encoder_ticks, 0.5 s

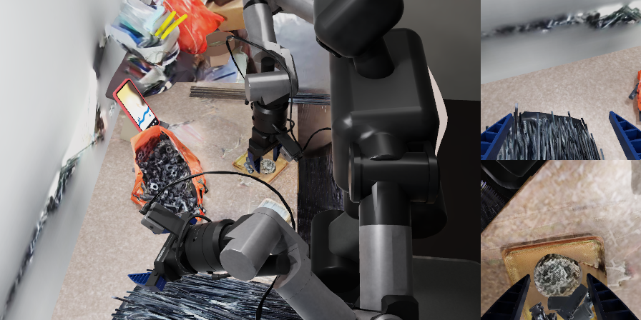R joints -94 -57 100 -137 109 -66 57, 222 -127 26, 1 1 -100, 68 74 1, 61. L joints -2 61 25 -132 -117 -70 -103, 440 316 235, 78 -23 -58, -26 -96 2, 102. Camera 203 860 1133, 6 -67 -74, -100 -8 -1
977,1398,3184,488,3285,1293,2701,61,2021,2740,2335,547,721,1246,875,102

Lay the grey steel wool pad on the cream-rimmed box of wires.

1007,1405,3171,497,3301,1281,2698,61,2021,2740,2335,547,721,1246,875,102
